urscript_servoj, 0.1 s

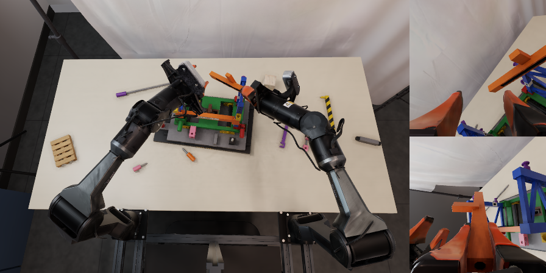R joints 14 77 -64 58 36 12, 362 -101 343, 65 63 -43, -14 -45 -88, 20. L joints -25 89 -83 1 26 29, 394 40 374, 76 -48 -43, -64 -60 -47, 45. Camera 2 -3 980, 33 3 -94, 2 -100 -3
servoj([0.2362, 1.3489, -1.1251, 1.0159, 0.6370, 0.2095]) # right
rq_move(204) # right
servoj([-0.4403, 1.5560, -1.4488, 0.0162, 0.4593, 0.5144]) # left
rq_move(139) # left

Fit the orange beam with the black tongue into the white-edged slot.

servoj([0.2357, 1.3403, -1.1341, 1.0187, 0.6460, 0.1846]) # right
rq_move(255) # right
servoj([-0.3761, 1.6537, -1.6682, -0.3326, 0.7502, 0.4535]) # left
rq_move(137) # left
